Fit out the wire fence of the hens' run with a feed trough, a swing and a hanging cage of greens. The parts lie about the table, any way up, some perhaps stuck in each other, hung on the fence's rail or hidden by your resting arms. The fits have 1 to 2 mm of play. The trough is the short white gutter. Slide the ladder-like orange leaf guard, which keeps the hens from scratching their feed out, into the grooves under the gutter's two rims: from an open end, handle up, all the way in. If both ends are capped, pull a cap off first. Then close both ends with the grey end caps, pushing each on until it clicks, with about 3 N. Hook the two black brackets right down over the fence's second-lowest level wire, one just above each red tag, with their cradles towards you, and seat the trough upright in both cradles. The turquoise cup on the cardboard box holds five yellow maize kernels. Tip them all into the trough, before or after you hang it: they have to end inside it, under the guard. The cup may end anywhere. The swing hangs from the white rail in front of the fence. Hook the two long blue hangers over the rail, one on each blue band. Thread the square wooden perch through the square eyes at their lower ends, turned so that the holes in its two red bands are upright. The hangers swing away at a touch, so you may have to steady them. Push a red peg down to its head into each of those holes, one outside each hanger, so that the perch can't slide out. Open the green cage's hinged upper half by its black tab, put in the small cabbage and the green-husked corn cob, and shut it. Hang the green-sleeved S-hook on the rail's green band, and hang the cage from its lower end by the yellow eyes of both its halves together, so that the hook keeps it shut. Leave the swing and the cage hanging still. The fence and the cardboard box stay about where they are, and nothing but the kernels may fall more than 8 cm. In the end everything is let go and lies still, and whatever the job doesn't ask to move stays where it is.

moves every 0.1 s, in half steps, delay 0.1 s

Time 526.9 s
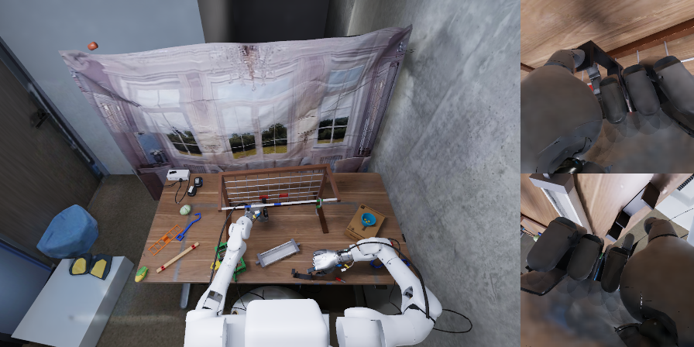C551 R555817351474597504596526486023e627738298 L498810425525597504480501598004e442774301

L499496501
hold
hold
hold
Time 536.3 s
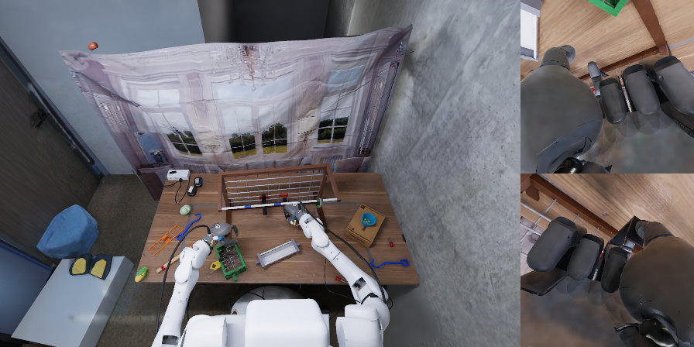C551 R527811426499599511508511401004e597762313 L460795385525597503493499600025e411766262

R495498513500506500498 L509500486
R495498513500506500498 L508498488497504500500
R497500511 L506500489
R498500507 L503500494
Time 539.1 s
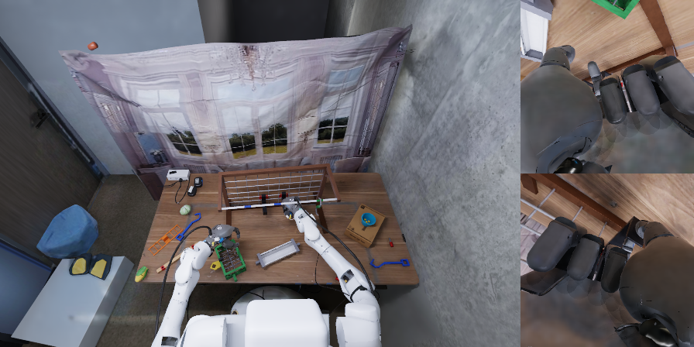C551 R524817439500599515501515401004e587762320 L462794382526597501495501600025e410766261

R503504497500500500518
R503504497499502499510
R501502499
hold
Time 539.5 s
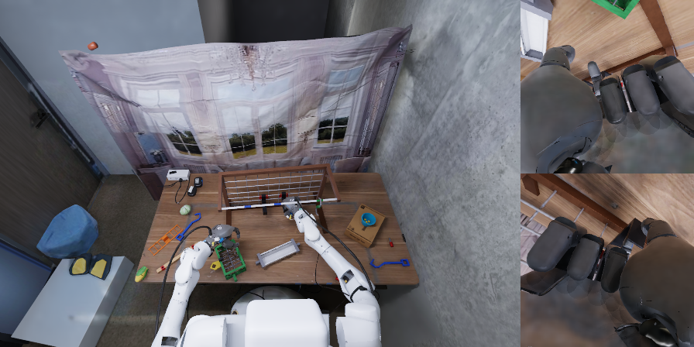C551 R525817439501599515501515401016e587762320 L462794382526597501495501600025e410766261

hold
hold
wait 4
R500500500500500500482
R500500500500500500482
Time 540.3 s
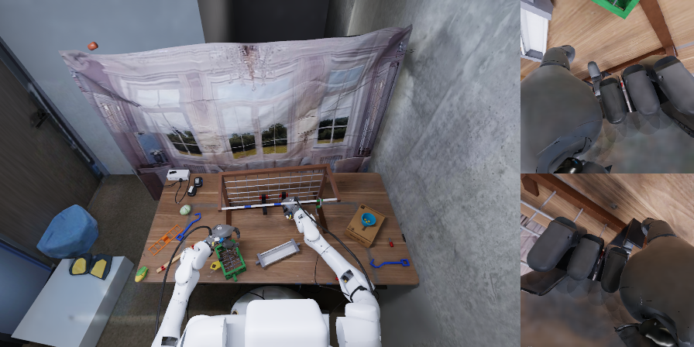C551 R525817439501599515501515401010e586762320 L462794382526597501495501600025e410766261

R500504497
hold
hold
R500496494490502498498
R500490492482504495498
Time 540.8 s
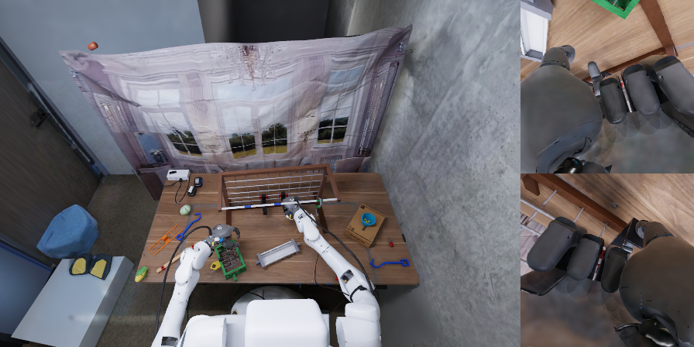C551 R525817439501599514500514401004e586762321 L462794382526597501495501600025e410766261

R499496496486502497498
R497508497493500498498
R500514500501500499498
R500512500507500502498
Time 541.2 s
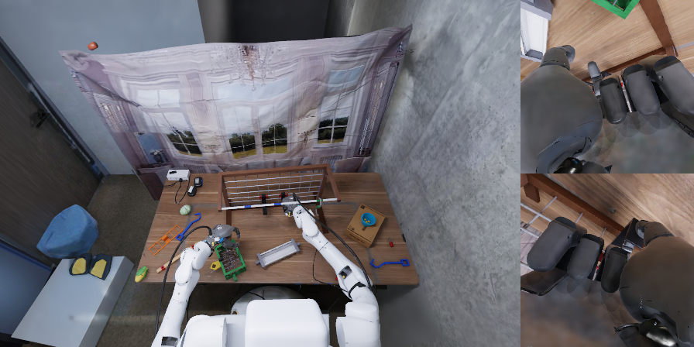C551 R525816438503600507499507400004e585760323 L462794382526597501495501600025e410766261

R501508499
R504504499
R504504499499500499519
R504504499499500499519
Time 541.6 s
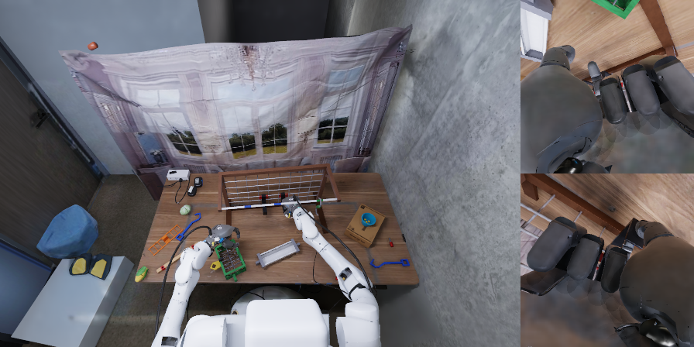C551 R524817439502599510499510400005e585761322 L462794382526597501495501600025e410766261

R503502500499500499511
hold
hold
hold
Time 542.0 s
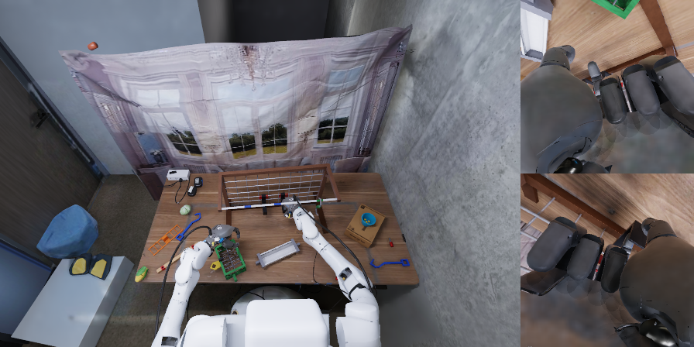C551 R525818438503600509499509400017e585761323 L462794382526597501495501600025e410766261

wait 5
R476490498
R452480495
R441472483500496503506
R449470471497492506506
R484480453493486507519
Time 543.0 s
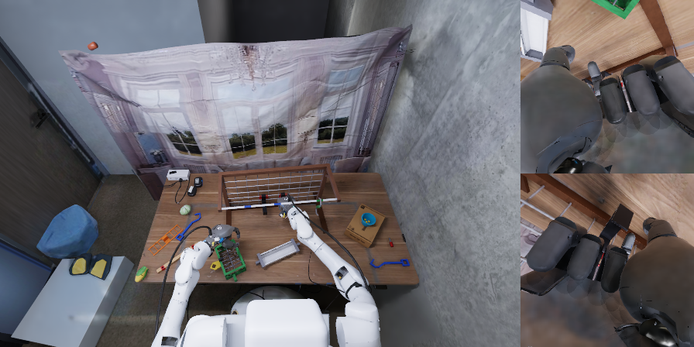C551 R516814436502600508501508400021e583761323 L462794382526597501495501600025e410766261

R508490435490482509517
R528494430490484509508
R519496453493488507500
R520498454493488507517
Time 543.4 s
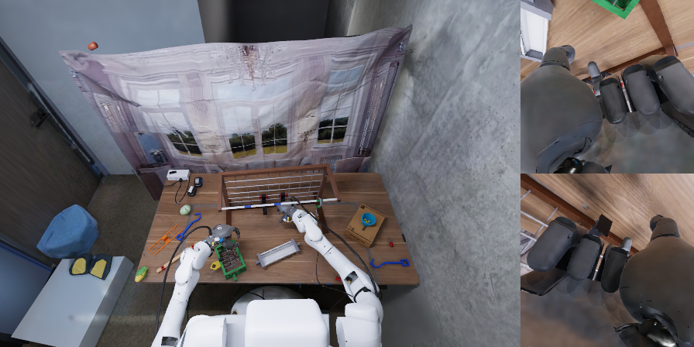C551 R517811424496600501512502401037e591761318 L462794382526597501495501600025e410766261

R528498442490484509516
R540500434488484508508
R529500457494490505500
R524500456493488507516
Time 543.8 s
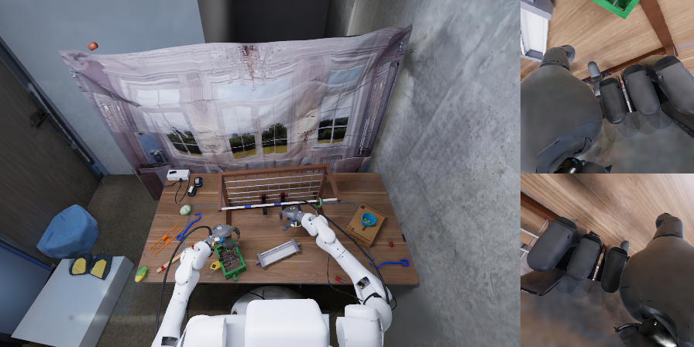C551 R522811414491599494523496403052e601760313 L462794382526597501495501600025e410766261

R528498442490484509516
R539500439490484507508
R527500456493490504500
R520500463494492505517
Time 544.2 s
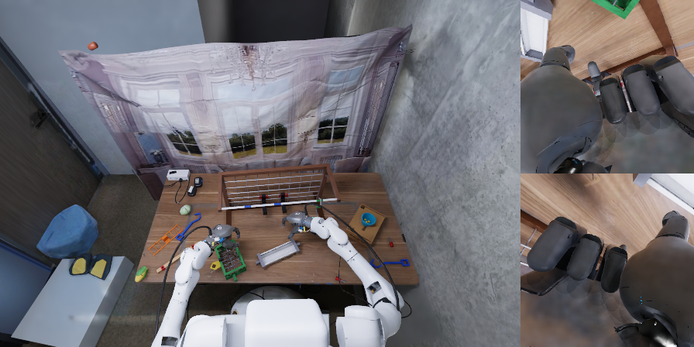C551 R527811403487598486533492406068e608757308 L462794382526597501495501600025e410766261

R514498462494490505516
R518500467496492504507
R514500474496494504500
R512500478496494504500
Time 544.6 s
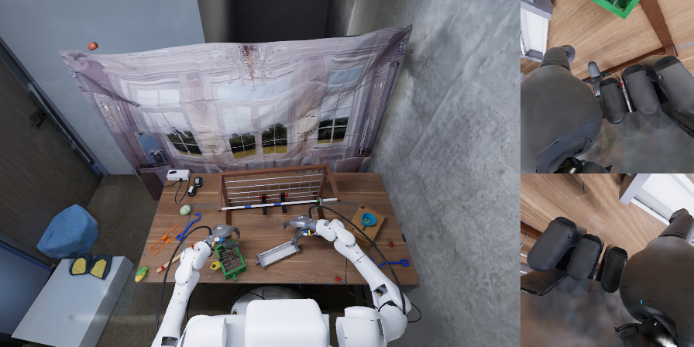C551 R530810396484597482540489409083e612755305 L462794382526597501495501600025e410766261

R509500483497496503500
R509502486497498500500
R506500483497496503500
R506498483497496503500
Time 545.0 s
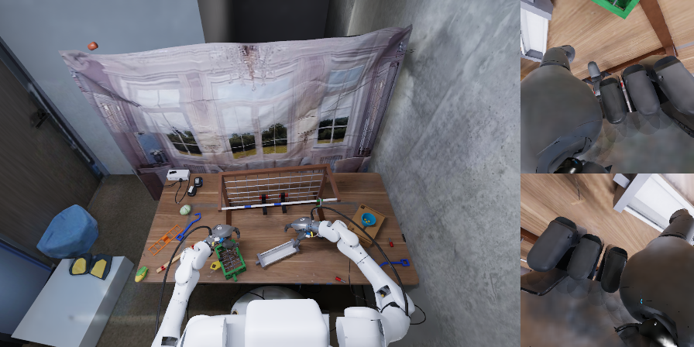C551 R531810393484596479543488410083e614754303 L462794382526597501495501600025e410766261

R509500486497498503500
R506502492
R504502496
hold
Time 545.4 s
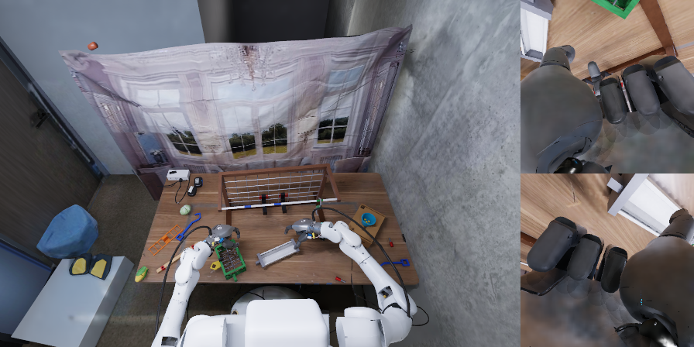C551 R532810390483596478545487411083e615754302 L462794382526597501495501600025e410766261

hold
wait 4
R496530498
R492560497
R492570491
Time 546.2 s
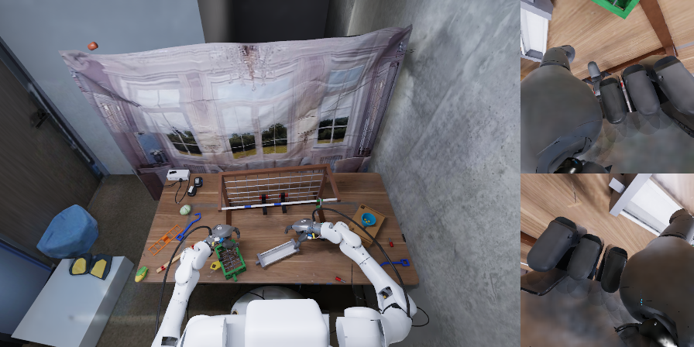C551 R532813391482596479544488411083e615754302 L462794382526597501495501600025e410766261

R492560488
R493552490
R493546487
R493540487
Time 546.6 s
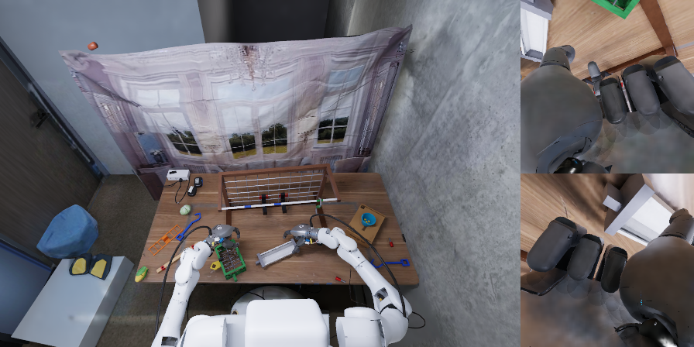C551 R531824390482596478544488411083e612757302 L462794382526597501495501600025e410766261

R493534490
R495530491
R496522493
R497516494
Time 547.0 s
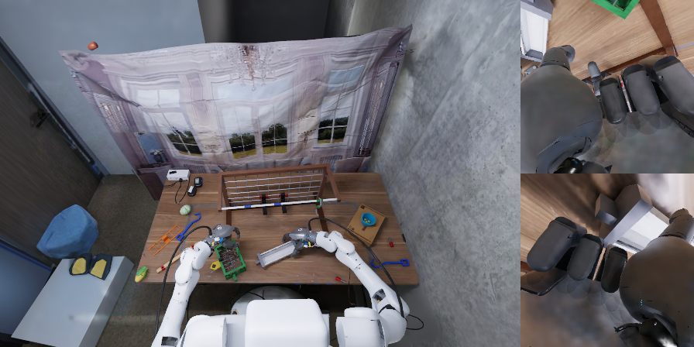C551 R530830388482596478544488411083e611759301 L462794382526597501495501600026e410766261

R499508496500498500460
R500506497500498500460
R500504500499500499460
R501504499499500499460
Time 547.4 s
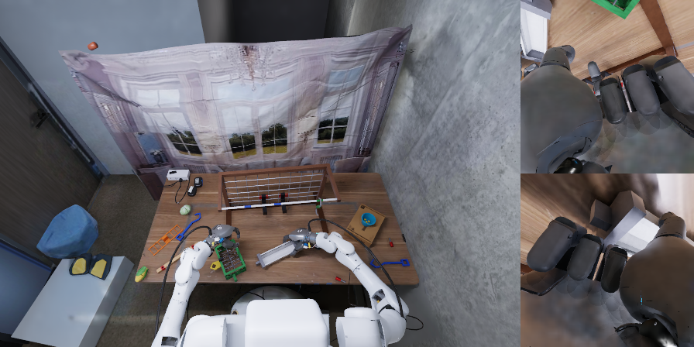C551 R529831388482596478545488412061e610759301 L462794382526597501495501600026e410766261

R501504499499500499460
R501504499499500499460
R501476499
R501448499
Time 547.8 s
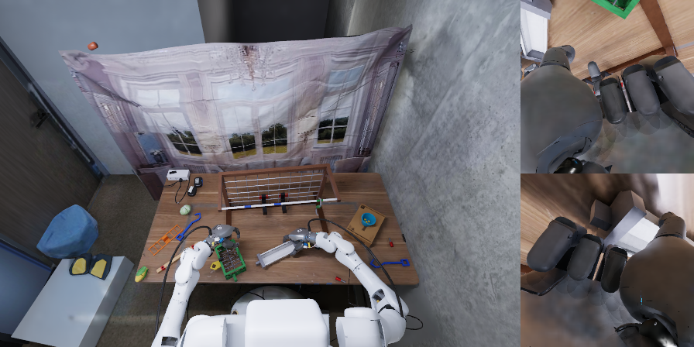C551 R529831387483596477545487412061e611759301 L462794382526597501495501600026e410766261

R498426504
R495420507
R496450504
R496478504
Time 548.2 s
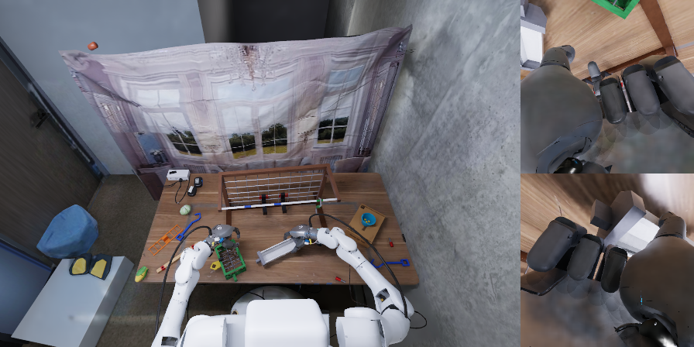C551 R530819387483596476545486412061e613756301 L462794382526597501495501600026e410766261

R499494501
R499494501
R499494501
R499494501
R499496501
hold
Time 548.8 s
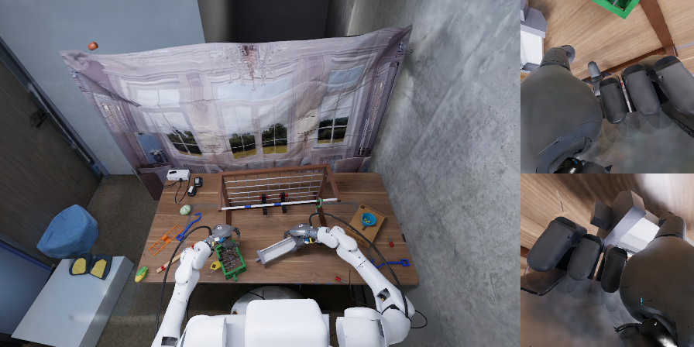C551 R530818387483596477545486412061e614756301 L462794382526597501495501600026e410766262

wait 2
R497496503503498503490 L504502496504514504500
R497494506504496504490 L509502492509530510500
R500496508506496503490 L506502495512534513500
R500496511506498503490 L504502496512534513500
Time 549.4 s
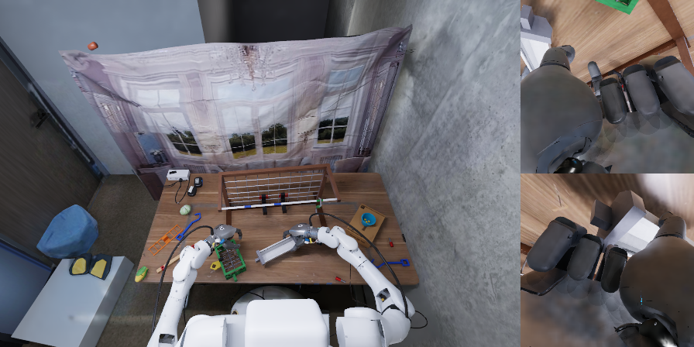C551 R529817388481596478547489412061e614756301 L464795380522598501509497600026e407764264

R500496511506498503490 L507504496511534515500
R500496511506496503490 L507504496511534515500
R500494511507496502490 L509500495512534513500
R497494511507496502490 L509500495511536512500
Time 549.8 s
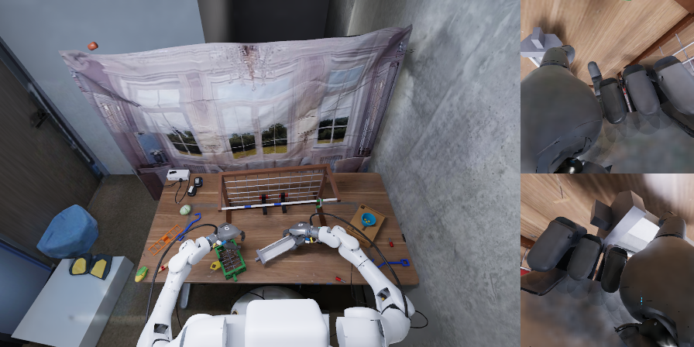C551 R528816389479596482549494413061e614755302 L466795379513599505534491594026e402759271

R498496510506496503490 L509502495511536512500
R498496510506496503490 L509502498512534513500
R498496510504496502490 L509502498512534513500
R495496510504496502490 L510500496512534513500
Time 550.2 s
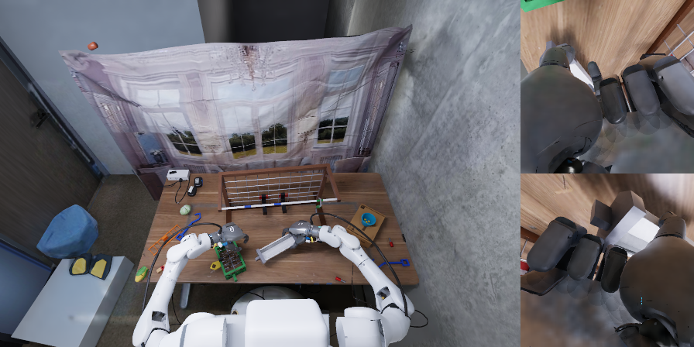C551 R528815391478596485552498415061e613755302 L468796376506599510557488581026e398755280

R495496513506496503490 L510498496512534513500
R497496511506496503490 L513498496511536512500
R498496510506496503490 L513498496511536512500
R498494510506496503490 L511498498512536513500
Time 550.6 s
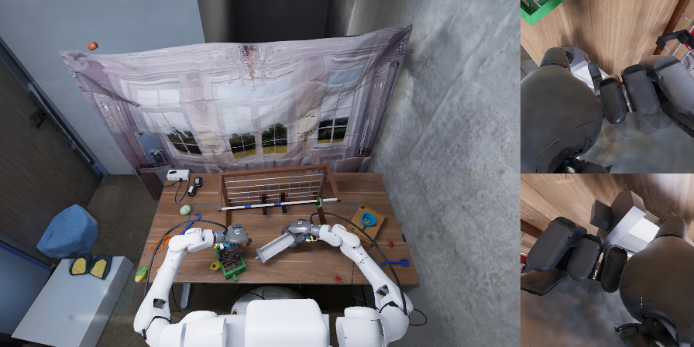C551 R527814392476596487554503416061e613755304 L470797374500599517577489563026e398752290

R497496511506496503490 L513496496512536513500
R497496511506498503490 L516496496511534512500e498472554
R495496510506498503490 L519496497512534510500e496468552
R497496508506496503490 L512500495512536513500
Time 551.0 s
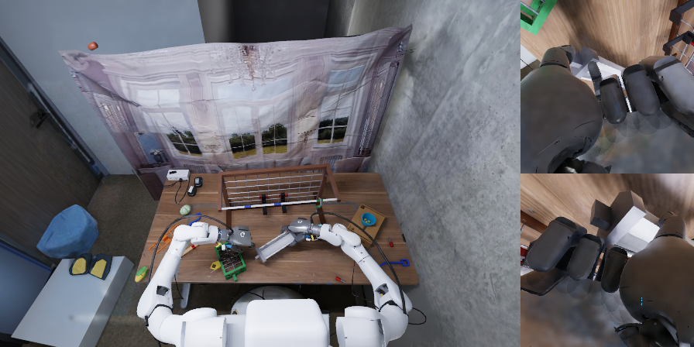C551 R526813394474596490556507418061e612755305 L473797373497597525591492542026e399749300

R498494510506496503490 L513498493509536513500
R497494511506496503490 L519494494511536512500
R497496511506496503490 L520494495512536510500e492450548
R497496511506496503490 L517496492511538512500e485436546
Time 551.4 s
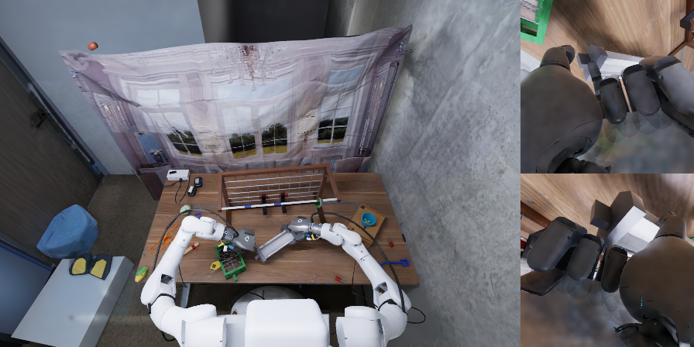C551 R526811395472596493559512420061e612755306 L475798371495594534598499517026e400744309

R498496510504496502490 L510498491511538515500
R495494510506496503490 L512498489511536515500
R497494511506496503490 L513496488511536512500
R497496511506496503490 L513498488511538512500
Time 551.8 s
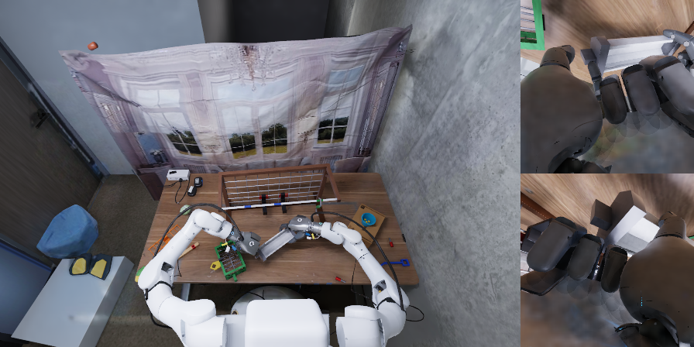C551 R525810397470595496561516422061e611755308 L477799370496591542599507492026e399734318

R497496511506496503490 L513498488511538515500
R495496510506496503490 L516496488511536515500
R497496508506496503490 L518496487511538512500
R497494508506496503490 L518498487511538512500
